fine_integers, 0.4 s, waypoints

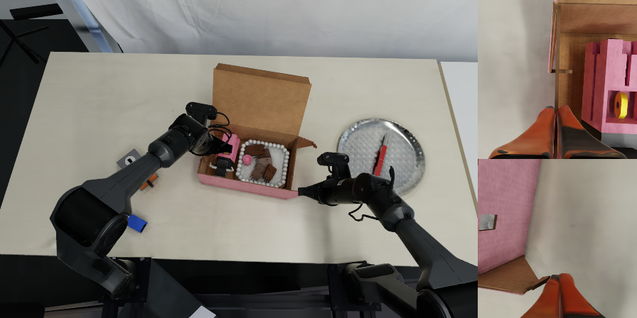R 216 -201 81, 20 29 -93, 6 -96 -29, 0. L 343 102 91, 26 -4 -96, -18 -98 -1, 3. Camera -5 -2 885, 37 1 -93, 2 -100 0
21616,-20138,8067,-28294,-365,-3014,0,34329,10223,9136,30831,-2768,4160,260

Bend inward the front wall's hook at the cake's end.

22985,-18314,8067,-28258,-426,-3052,0,34355,10289,8721,30869,-2737,4020,0
